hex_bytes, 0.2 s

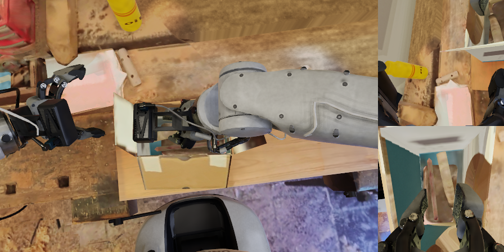R -36 632 125, -49 87 -1, -2 -1 100, 36. L -181 541 164, 78 41 47, 17 59 -79, 119. Camera 801, 0 98 20, 100 0 0

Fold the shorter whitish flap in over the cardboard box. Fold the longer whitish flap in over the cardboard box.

89F8066F97FC8077FBB2680080080080080080000C
